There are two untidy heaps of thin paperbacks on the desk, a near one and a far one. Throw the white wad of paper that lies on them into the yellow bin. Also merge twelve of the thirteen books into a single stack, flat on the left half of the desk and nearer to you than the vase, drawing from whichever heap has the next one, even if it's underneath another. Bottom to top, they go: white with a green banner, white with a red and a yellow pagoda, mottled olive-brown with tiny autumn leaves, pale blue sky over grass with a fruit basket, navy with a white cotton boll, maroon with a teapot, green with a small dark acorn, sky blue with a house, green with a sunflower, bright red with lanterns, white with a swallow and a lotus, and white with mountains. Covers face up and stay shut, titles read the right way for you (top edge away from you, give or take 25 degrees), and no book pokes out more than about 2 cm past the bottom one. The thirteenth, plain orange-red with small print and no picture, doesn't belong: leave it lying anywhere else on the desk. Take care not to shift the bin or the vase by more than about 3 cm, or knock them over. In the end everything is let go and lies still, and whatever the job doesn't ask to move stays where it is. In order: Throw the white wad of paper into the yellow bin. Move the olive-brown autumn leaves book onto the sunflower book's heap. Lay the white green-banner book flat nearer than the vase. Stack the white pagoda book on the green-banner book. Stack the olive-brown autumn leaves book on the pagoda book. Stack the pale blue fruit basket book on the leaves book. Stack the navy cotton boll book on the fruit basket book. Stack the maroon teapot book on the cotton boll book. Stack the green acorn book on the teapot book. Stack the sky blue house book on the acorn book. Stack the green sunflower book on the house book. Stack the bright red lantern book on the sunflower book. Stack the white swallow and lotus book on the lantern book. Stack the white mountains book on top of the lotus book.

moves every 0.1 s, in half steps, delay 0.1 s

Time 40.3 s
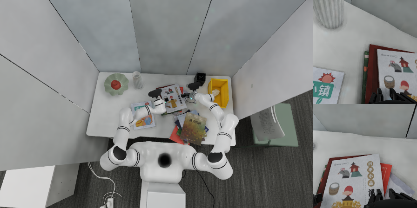C573 R560809370470586541594520528019e601717290 L519810358512590541592474530016e462725300

R498498502 L500498504
R498498502 L500498504
L500498504
L500496504
L500498504
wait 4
R500502500500500498500 L500502502
R500506500 L498508502
R498508498502500496500 L498512500500500498500
R500510498 L500514496500502496500
R498508498 L496516496
R502510498500502496500 L496516498500502498500e490494505
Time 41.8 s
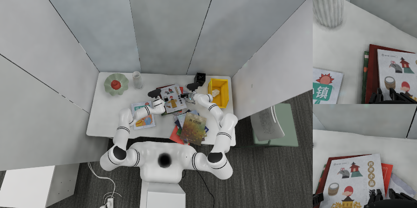C573 R559810371471586542594518528019e601718290 L519812358514590541592472529016e462725300

R502512496 L496516500e491492507
R496510496 L496512502500500498500
R498506498 L498508500
R502506498 L498508496
R504506500 L498508498
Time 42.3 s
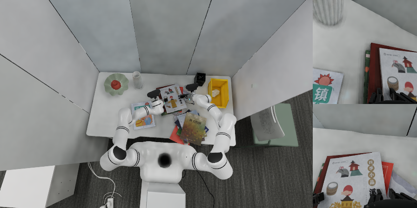C573 R559812370473587542595516527019e599718290 L518815359516590541591471529016e461725300

R502508498 L500508498
R502508498 L500508496
R502508498 L500508496e497492506
R504508498 L500508496e497490508
R500500500 L500500500
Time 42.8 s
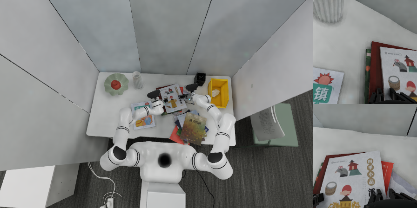C573 R559814370473587542595516527019e599719290 L519817358516590541591471529016e461725300

R500500500
hold
hold
hold
hold
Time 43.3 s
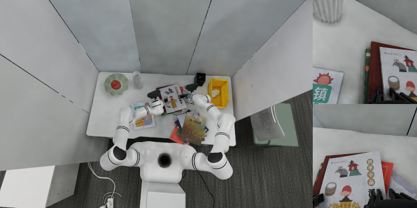C573 R559814371473587542595516527019e598719290 L519816358516590541591471529016e461724301

R500502500
R500504500
R500500500
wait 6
R498502496 L504500502
R493502493 L508500503
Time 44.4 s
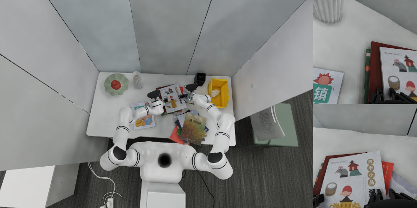C573 R558814371473587542595516527019e598719291 L519816358516590541591471529016e461724301

R491502493 L513498505
R491502493 L517498504502500498500
R487502493498500504500 L522496504501502494500
R481500492499500506500 L524492504501502492500
R477500490497502508500 L529490505503500492500
